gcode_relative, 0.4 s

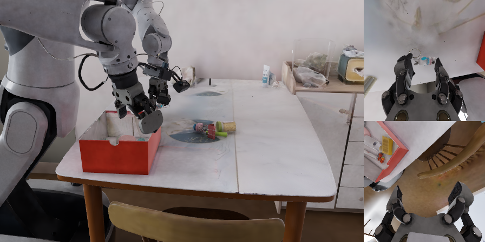R 373 -366 203, 17 20 -97, 76 -64 0, 119. L 317 188 68, -1 0 -100, -41 -91 0, 52. Camera 562 -1132 512, -11 93 -36, 99 11 0

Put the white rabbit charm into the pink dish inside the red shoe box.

T1 G91 G1 X0.0 Y0.0 Z0.0 A0.0 B0.0 C0.0 S120.6
T2 G91 G1 X-1.9 Y-6.6 Z8.5 A0.0 B0.1 C-0.3 S11.0
